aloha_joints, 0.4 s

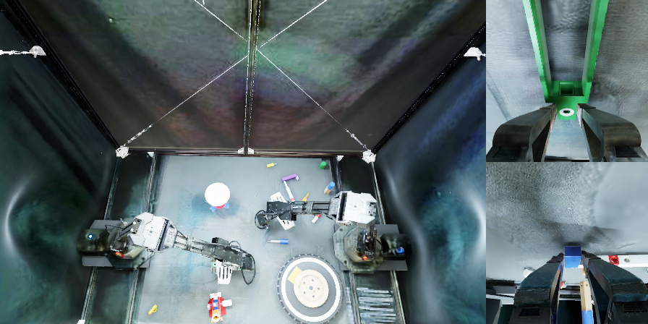R joints -17 21 21 -18 73 -26, 145 -206 19, 17 -47 -86, 94 35 0, 18. L joints -10 30 5 -4 78 -10, -78 126 14, 0 40 -91, -100 -1 -1, 19. Camera -213 27 1238, 44 -1 -90, 1 -100 2
[-0.180, 0.515, 0.093, -0.070, 1.368, -0.183, 0.30, -0.289, 0.366, 0.365, -0.311, 1.274, -0.461, 0.27]

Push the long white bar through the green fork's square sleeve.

[-0.187, 0.514, 0.083, -0.070, 1.360, -0.181, 0.51, -0.283, 0.355, 0.368, -0.313, 1.269, -0.462, 0.00]
